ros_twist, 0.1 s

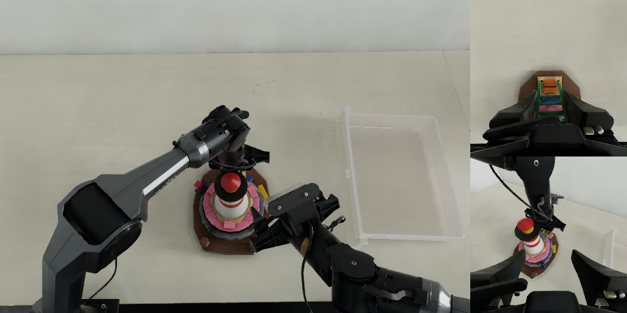R 202 -88 209, 69 34 -64, 45 -89 0, 83. L 334 -8 81, 10 -4 -99, -8 -100 3, 44. Camera 9 -10 834, 42 -1 -91, -1 -100 0

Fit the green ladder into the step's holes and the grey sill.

right_twist: {linear: {x: 0.000, y: 0.000, z: 0.000}, angular: {x: 0.00, y: 0.00, z: 0.00}}
right_gripper: {position: 0.084}
left_twist: {linear: {x: 0.001, y: -0.005, z: -0.018}, angular: {x: 0.00, y: 0.00, z: 0.00}}
left_gripper: {position: 0.033}
